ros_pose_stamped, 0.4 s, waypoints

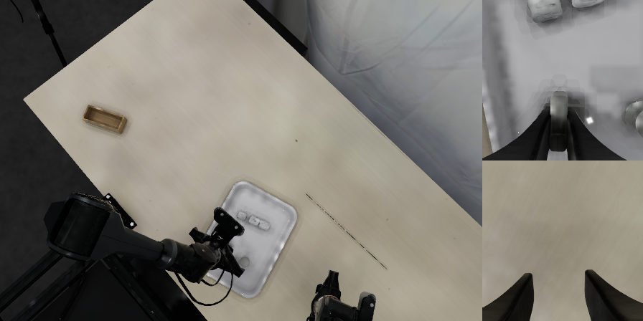R 269 -228 96, 6 -9 -99, -86 -51 0, 39. L 185 40 36, 28 3 -96, 12 -99 0, 11. Camera 221 10 1023, 15 17 -97, 73 -68 0
right_pose: {position: {x: 0.2693, y: -0.2278, z: 0.0964}, orientation: {x: 0.867, y: -0.495, z: 0.047, w: 0.025}}
right_gripper: {position: 0.0389}
left_pose: {position: {x: 0.1851, y: 0.0399, z: 0.0361}, orientation: {x: -0.988, y: -0.059, z: -0.142, w: 0.007}}
left_gripper: {position: 0.0113}

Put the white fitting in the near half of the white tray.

right_gripper: {position: 0.0392}
left_pose: {position: {x: 0.1857, y: 0.0400, z: 0.0362}, orientation: {x: -0.988, y: -0.058, z: -0.143, w: 0.007}}
left_gripper: {position: 0.0424}
